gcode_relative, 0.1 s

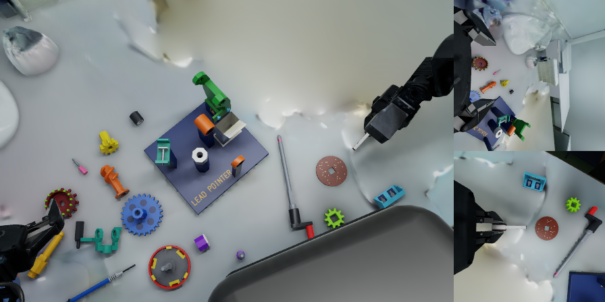R 297 -394 47, -8 16 -98, 90 43 -1, 18. L 355 332 284, 79 -21 -58, -27 -96 -1, 107. Camera 164 42 907, 23 -9 -97, -36 -93 0

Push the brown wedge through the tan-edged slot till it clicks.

T1 G91 G1 X10.1 Y11.1 Z1.5 A0.0 B0.0 C0.0 S0.0
